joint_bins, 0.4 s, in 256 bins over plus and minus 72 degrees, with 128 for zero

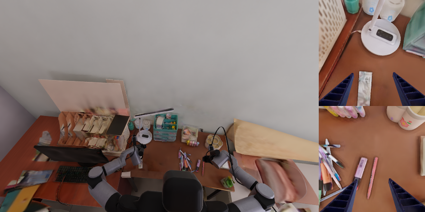R joints -42 -80 44 -107 -67 60 -47, 423 -338 132, 40 3 -91, 0 -100 -4, 59. L joints -48 67 -52 -109 32 63 7, 512 270 148, 67 7 -73, 25 -96 14, 75. Camera -53 59 1300, 68 3 -73, 6 -100 1

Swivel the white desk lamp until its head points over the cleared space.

128 128 128 128 128 128 128 148 109 96 122 152 95 163 121 186
